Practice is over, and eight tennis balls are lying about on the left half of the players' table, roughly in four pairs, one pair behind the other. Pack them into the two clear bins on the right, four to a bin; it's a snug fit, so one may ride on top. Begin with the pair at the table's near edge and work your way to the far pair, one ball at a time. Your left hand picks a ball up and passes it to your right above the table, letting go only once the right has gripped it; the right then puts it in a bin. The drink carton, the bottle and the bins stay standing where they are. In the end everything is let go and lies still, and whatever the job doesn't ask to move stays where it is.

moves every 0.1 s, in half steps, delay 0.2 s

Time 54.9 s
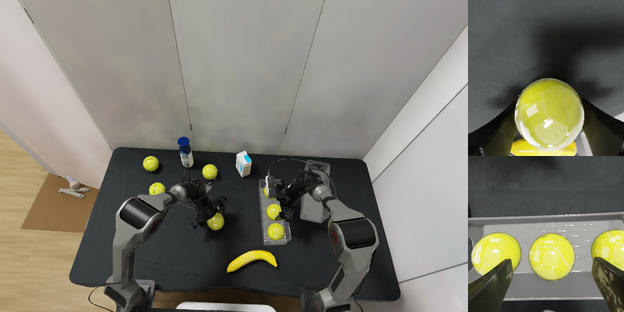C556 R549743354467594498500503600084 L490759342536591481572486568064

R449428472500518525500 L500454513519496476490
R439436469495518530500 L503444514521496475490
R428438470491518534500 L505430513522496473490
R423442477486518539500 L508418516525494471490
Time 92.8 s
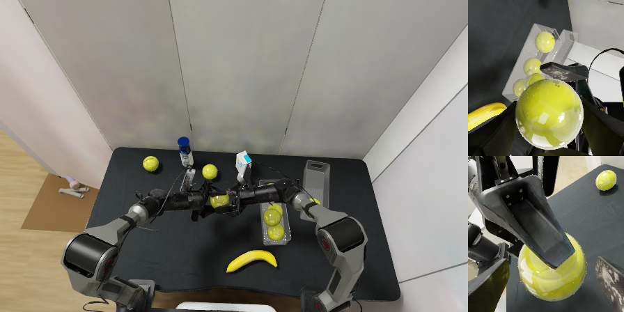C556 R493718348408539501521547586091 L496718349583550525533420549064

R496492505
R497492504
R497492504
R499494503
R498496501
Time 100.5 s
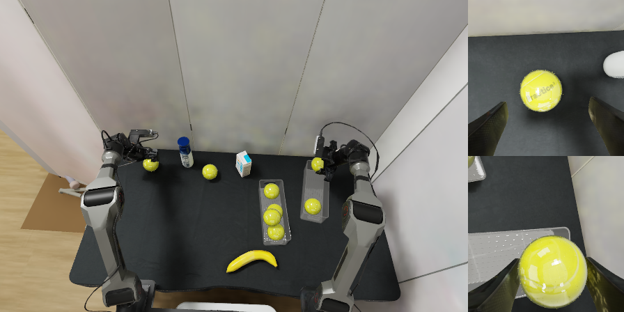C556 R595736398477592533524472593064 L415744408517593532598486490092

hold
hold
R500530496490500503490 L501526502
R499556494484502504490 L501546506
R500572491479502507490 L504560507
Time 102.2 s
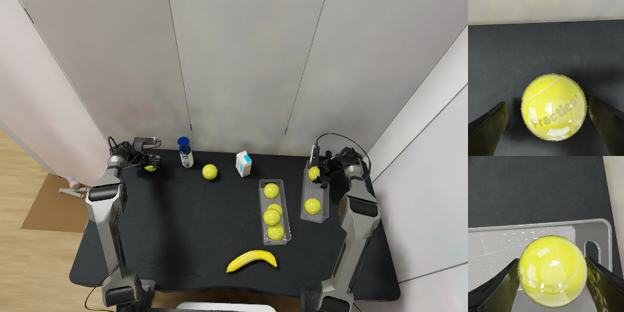C556 R596755397477594524525482595064 L414760410516594532599487490092

R493510499 L506500503
R493506499 L506496503
R493506499 L508498503
R493506499 L508498503
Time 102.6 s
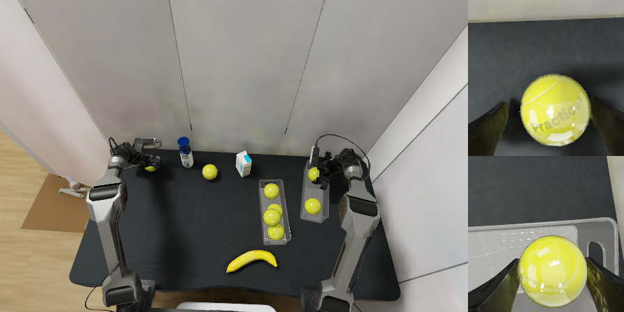C556 R597756397477594524525482595064 L414761410516593532599487490092

R493506499 L506498503
R495506498 L505498502
R497504499 L503498501
hold
hold
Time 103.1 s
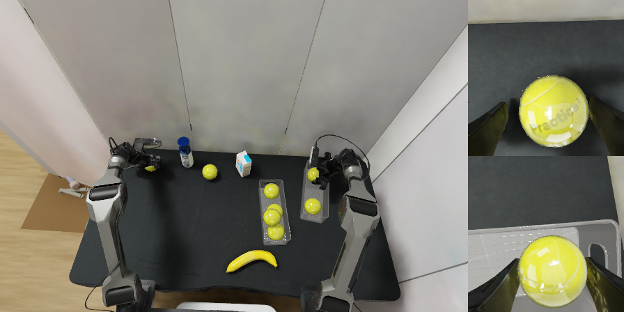C556 R596756397475594524525483595064 L414760410516593532599486490092

hold
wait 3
R500498500500500500514 L500498500498500501460
R500498500500500500511 L500498500498500501460
R500498500500500500507 L502500499498500501472
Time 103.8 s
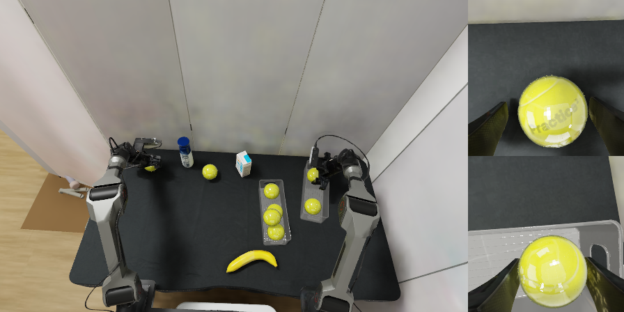C556 R596757397475594523525483595066 L414760410516593532599486490078

L498504496498500501486
R502468499506500499500 L496504497498500501486
R504440495511500499500 L496502497498500501486
R508416494514500497500 L496502497
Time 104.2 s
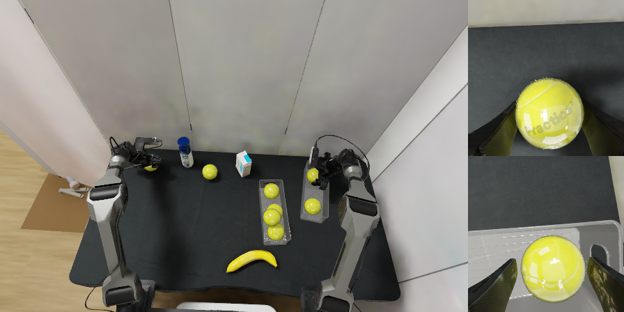C556 R596756396475594524525483595074 L415760411517593532598486490064

R494396488514502502500 L515470476494492488490
R476388476513502507500 L534440457491486473490
R453408466510504515500 L553432445490484467490
R436434459504504521500 L563434447492486468490
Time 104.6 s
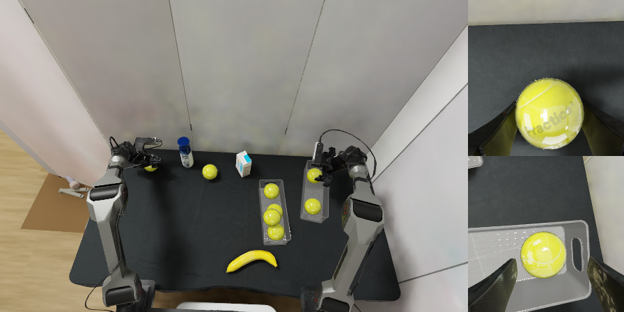C556 R596741396476591532526474593074 L417758408519593530598482492064

R426454458501506524500 L563446449494486471490
R420464459497504524500 L567456447493486474490
R415466459494502523500 L572460447494486476490
R416468460492502524500 L577460449497488477490
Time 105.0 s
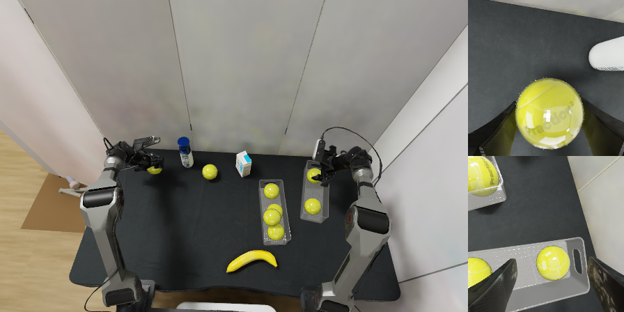C556 R586731389466587535532476592074 L425749399531591527594467502064

R414472457490502523500 L578460450497488477490
R415474454486500525500 L575462454497488477490
R414474452486498525500 L573462455497486477490
R414474452484498526500 L573462455496486475490
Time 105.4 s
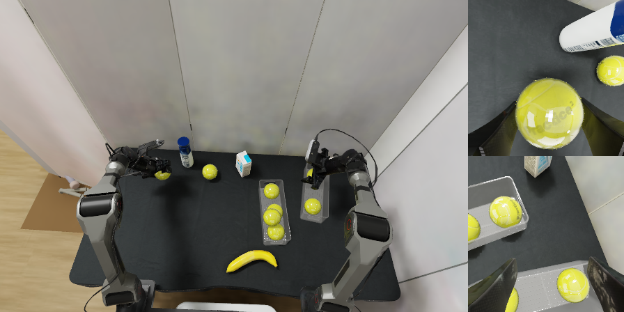C556 R574727384456584532535484592074 L437743389540588525590456509064

R413476451483498524500 L573462455496486475490
R411476451483498524500 L573462455496486475490
R413476451483496524500 L574462457496488475490
R413476451482496525500 L574462457493488474490
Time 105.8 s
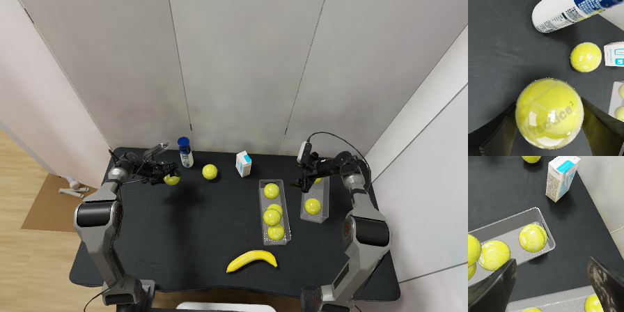C556 R562724378446580526536494593074 L447739382548584524584447516064

R415476450482496525500 L573462455492488472490
R415476450482498525500 L573462455491488473490
R415476450483498524500 L573462455490488472490
R415476450484498526500 L573462455490488472490
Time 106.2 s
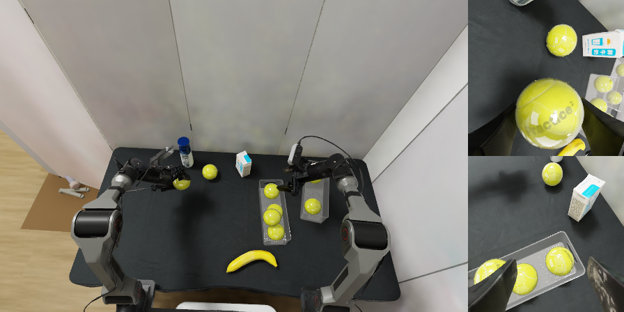C556 R547720370434573518535509593074 L460733373559578523574437524064

R415476450483496527500 L575464454490488472490
R415476450483496527500 L575464454489488470490
R415476450483496527500 L575464454489488470490
R415476450483496527500 L573464455490486472490
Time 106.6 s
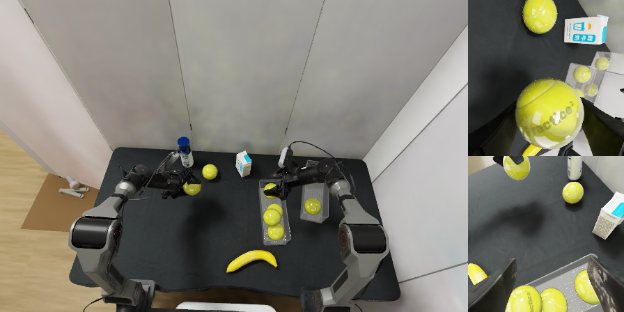C556 R534718364424564512532521592074 L472728365568570522562429533064

R415476450484498526500 L573464455490486472490
R421478453486498525500 L566466459491486473490
R444482466490500519500 L546474471494490480490
R455486474492500515500 L540478477496490484490
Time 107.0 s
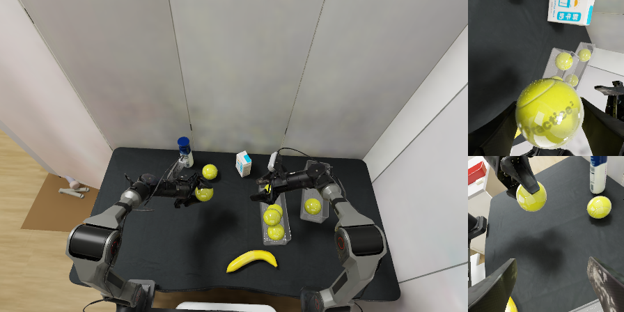C556 R522715357416554506527533590074 L483723358576562522551424540064

R459486478493500513500 L535482480497492486490
R462488479495500512500 L534484478495492487490
R466490477497500511500 L528484481496494488490
R472492481496500509500 L523486483499494489490
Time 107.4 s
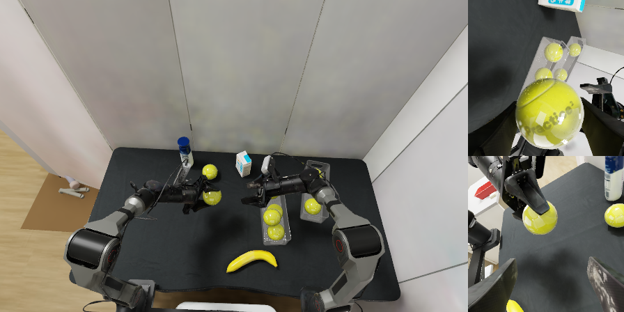C556 R514713353411546503524541588074 L490721354580555523542421546064

R476492483497498508500 L519488488498494492490
R479492486499498507500 L517490489499496494490
R481494485498498505500 L515490490501496493490
R481496485498498505500 L514490488501496493490
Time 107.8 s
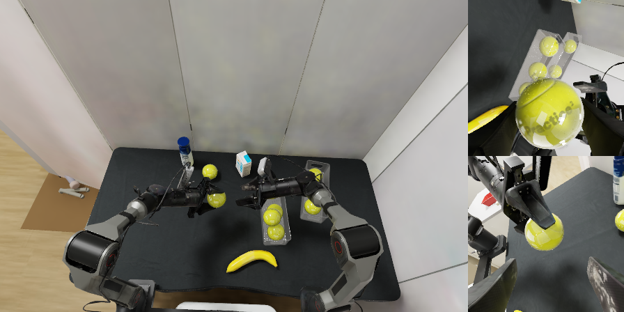C556 R511712352409542503523543587074 L494719352582553523538421548064

R481498485498498505500 L514490488501496493490
R486498487 L510492493
R491500491 L504494495
R494502492 L501494497
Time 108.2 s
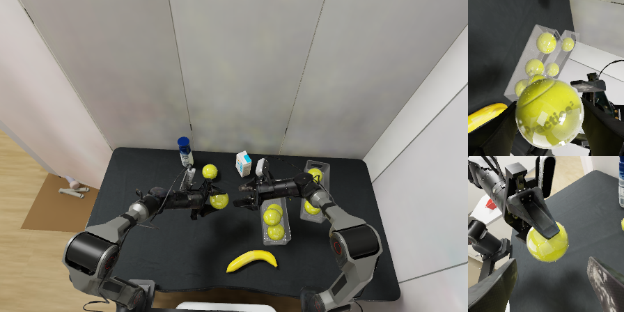C556 R508711350408539502521545587074 L496719350583551524534420549064

R496502493 L501496497
R496502493 L501496497
R496502493 L501496497
R496502493 L502496499
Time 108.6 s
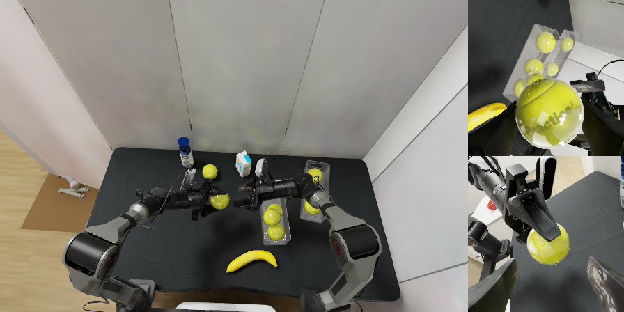C556 R508711350408539502521545587074 L496718350583550525534420549064

R498500496
hold
hold
hold
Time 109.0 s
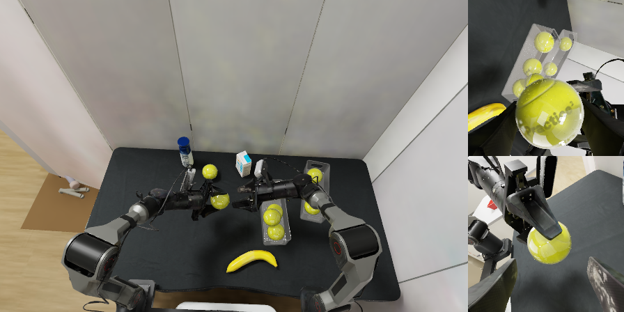C556 R507711349408539501520545587074 L496718350583550525534419549064

R477506499500500500518
R457514500500500500518
R449518502500500500509
R464518505
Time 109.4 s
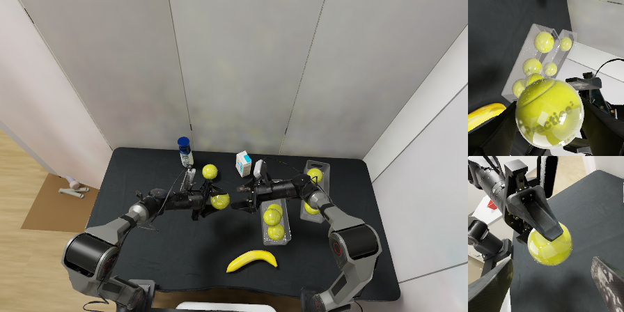C556 R504712349408539501520545587091 L496718350583550525534419549064

R471514509
R473510509
R473510509
R477510508
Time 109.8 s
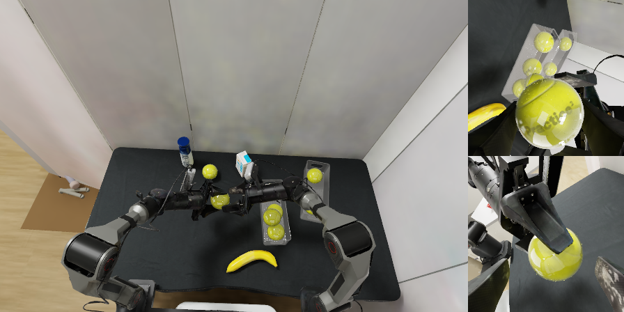C556 R499714349408539501520545587091 L496718350583550525534419549064

R479510507
R481508507
R481508507
R481508507
